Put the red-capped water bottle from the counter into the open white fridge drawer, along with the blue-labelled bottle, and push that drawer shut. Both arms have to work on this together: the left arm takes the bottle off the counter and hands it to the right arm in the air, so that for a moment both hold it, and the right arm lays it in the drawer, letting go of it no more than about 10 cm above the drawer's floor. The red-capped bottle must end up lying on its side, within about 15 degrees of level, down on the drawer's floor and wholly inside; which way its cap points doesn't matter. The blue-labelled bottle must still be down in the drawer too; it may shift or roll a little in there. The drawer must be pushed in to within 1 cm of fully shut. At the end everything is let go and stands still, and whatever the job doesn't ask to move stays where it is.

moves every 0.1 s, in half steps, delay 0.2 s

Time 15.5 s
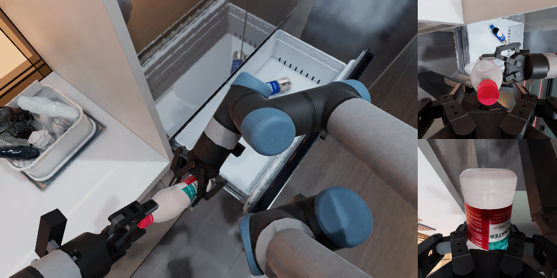C565 R481655285449562440576500435050 L468633270550565557542424549071

R559566572511500491490 L461460455
R568572585517500487490 L457458451
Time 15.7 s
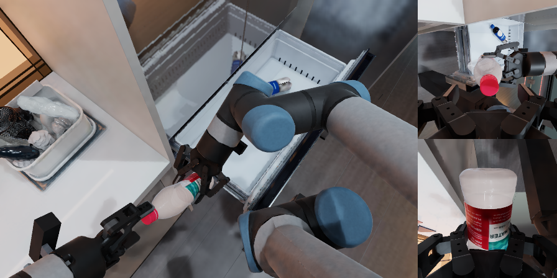C565 R484659289449563441576500435050 L466632268550565557542424549085

R575574596523500482490 L459458451
R577574600526498478490 L465462455
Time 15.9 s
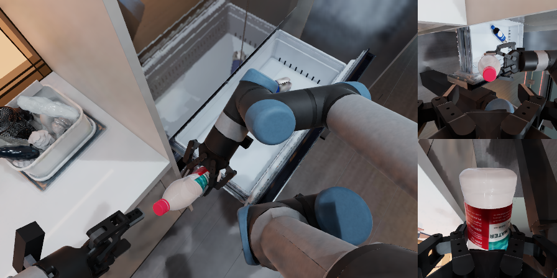C565 R489665295451566443576500435050 L463628264550565557542424549085

R579574600528498476490 L476472470
R579574602528498478490 L481480479
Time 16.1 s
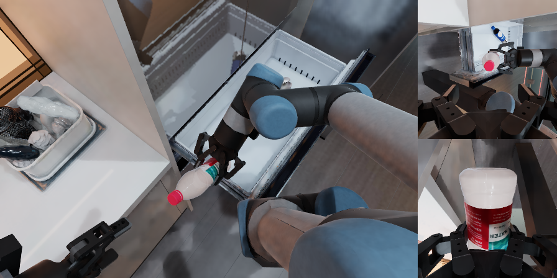C565 R496671304456573448576501435050 L459625259550565557542424549085

R579574602528500478490 L493492491
R579574602526498478490 L496496496
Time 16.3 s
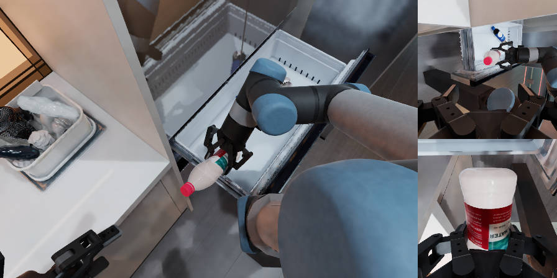C565 R501676311461579453577500436050 L457622257550565557542424549085

R581574600524498480490
R581574600521498481490
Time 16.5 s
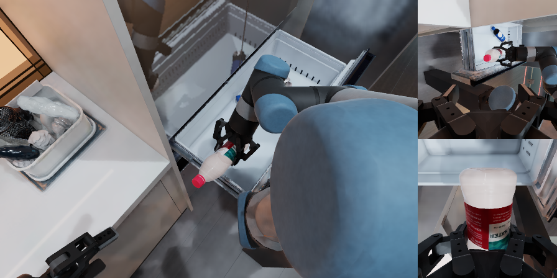C565 R510685323468587462578501437050 L456622256550565557542424549085

R581574600519500485490
R579574602515500487490
